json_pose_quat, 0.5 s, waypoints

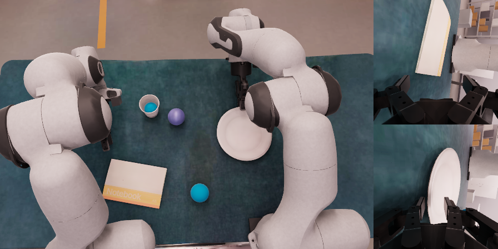R 463 -184 31, -87 0 -50, -50 0 87, 32. L 324 297 71, -87 -15 -47, -46 -9 88, 85. Camera 29 45 1151, 31 -2 -95, -6 -100 0
{"right": {"position": [0.463, -0.184, 0.031], "rotation": [0.356, 0.613, -0.610, -0.355], "gripper": 0.032}, "left": {"position": [0.324, 0.297, 0.071], "rotation": [0.392, 0.659, -0.550, -0.332], "gripper": 0.085}}

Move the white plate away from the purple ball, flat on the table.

{"right": {"position": [0.454, -0.184, 0.032], "rotation": [0.355, 0.614, -0.610, -0.354]}, "left": {"position": [0.329, 0.299, 0.100], "rotation": [0.394, 0.654, -0.553, -0.333]}}
